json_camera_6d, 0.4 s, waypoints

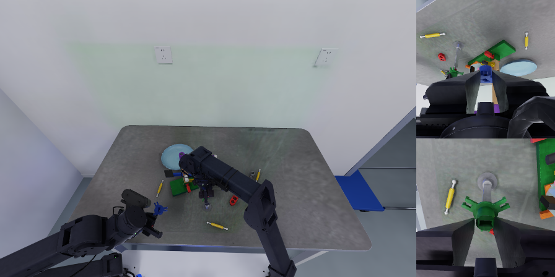R -1 241 748, 18 70 70, -7 -70 71, 22. L -196 278 610, 30 14 95, -89 -32 32, 14. Camera 849, 0 -70 -71
{"right": {"position": [-0.001, 0.241, 0.748], "rotation": [-0.982, 0.176, 0.073, -0.072, -0.696, 0.714], "gripper": 0.022}, "left": {"position": [-0.196, 0.278, 0.610], "rotation": [-0.347, 0.938, -0.026, -0.890, -0.320, 0.325], "gripper": 0.014}}

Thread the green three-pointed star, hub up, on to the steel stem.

{"right": {"position": [0.000, 0.244, 0.752], "rotation": [-0.979, 0.194, 0.056, -0.098, -0.701, 0.706], "gripper": 0.000}, "left": {"position": [-0.196, 0.278, 0.610], "rotation": [-0.351, 0.936, -0.026, -0.887, -0.323, 0.330], "gripper": 0.000}}
